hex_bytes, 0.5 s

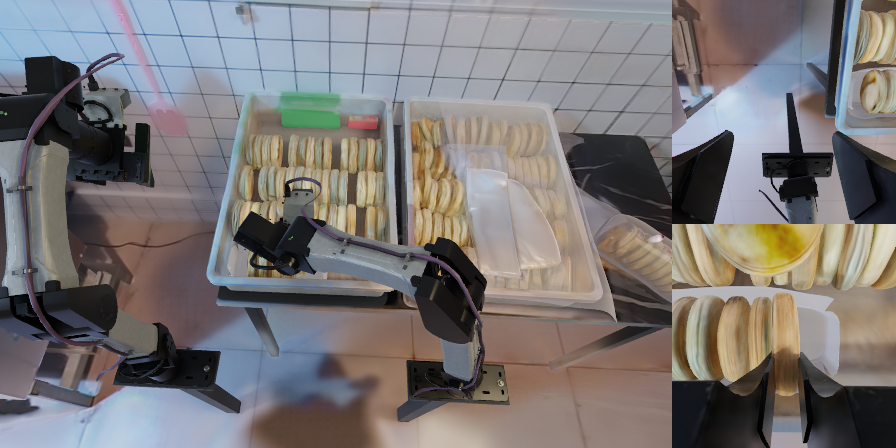R -65 796 398, 3 75 66, 100 -1 -3, 17. L -377 607 449, 3 88 47, 100 -1 -5, 87. Camera 922, 1 86 51, 100 -2 0

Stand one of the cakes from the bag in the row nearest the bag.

A33AA973A80A80980CD53800800800800800800000
